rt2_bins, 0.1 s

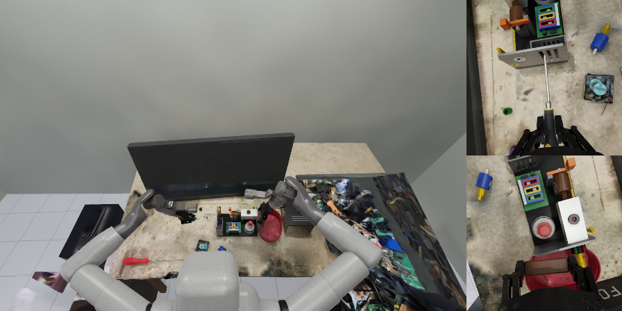R 420 -188 198, 6 34 -94, 98 -20 -1, 61. L 436 152 147, 13 -55 -83, -98 4 -17, 15. Camera -82 -40 1149, 70 -2 -72, -2 -100 1

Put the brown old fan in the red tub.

0 127 120 119 123 128 126 187 128 128 128 128 128 128 255
